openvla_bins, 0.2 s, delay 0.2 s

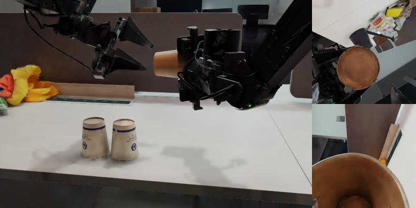R 55 -90 719, -31 -28 91, 6 95 32, 64. L -27 -109 714, 90 38 19, 18 -75 64, 72. Camera 339, 0 -96 -27

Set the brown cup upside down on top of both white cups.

128 128 128 128 128 128 181 139 134 133 128 128 128 196
